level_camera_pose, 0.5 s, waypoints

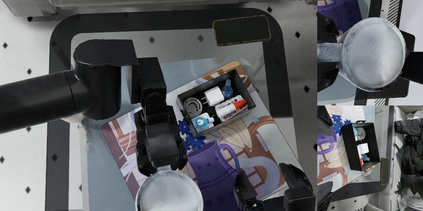R 232 909 86, -15 59 79, 98 1 18, 82. L 11 860 73, 11 84 -53, -98 0 -21, 29. Camera 1065, 0 97 24, 100 0 0
R558727272485559579598501518082 L503715268511584447402500479029

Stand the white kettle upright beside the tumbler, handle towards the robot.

L481715271538584461429500430000
